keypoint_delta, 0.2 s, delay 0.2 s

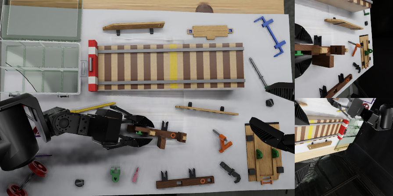R 250 452 19, -77 43 47, 13 -62 78, 69. L 64 676 -45, 86 50 -15, -17 0 -99, 28. Camera 699, 9 99 7, 100 -9 0

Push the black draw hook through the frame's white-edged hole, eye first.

R551490479496503466502532493 L469481506501500496502500505
